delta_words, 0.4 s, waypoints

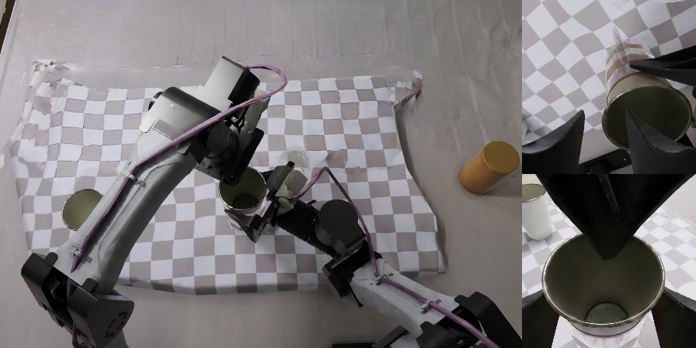R -46 733 281, -86 -1 51, 51 0 86, 78. L -74 694 305, 15 95 28, 89 0 -46, 40. Camera 855, -2 92 40, 100 2 0

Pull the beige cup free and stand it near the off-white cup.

R left 1 down 4 near 1 ccw 1 close 41 L left 3 down 4 near 3 tipaway 1 tipright 1
